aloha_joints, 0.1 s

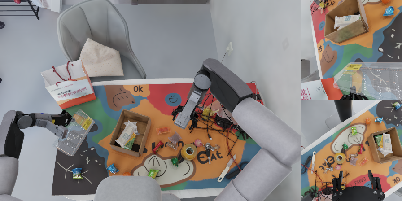R joints 136 33 -148 -87 55 -34 80, 372 -184 303, -28 20 -94, 56 83 0, 70. L joints -38 63 46 -69 2 -40 -59, 471 332 107, 27 -55 -79, -77 36 -52, 0. Camera 47 -30 1237, 42 -2 -91, -4 -100 1
[-0.665, 1.092, 0.800, -1.205, 0.039, -0.700, -1.028, 0.00, 2.378, 0.583, -2.591, -1.510, 0.953, -0.599, 1.389, 0.99]

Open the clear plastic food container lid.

[-0.657, 1.119, 0.805, -1.265, 0.025, -0.666, -1.022, 0.00, 2.378, 0.583, -2.591, -1.510, 0.953, -0.599, 1.389, 1.00]
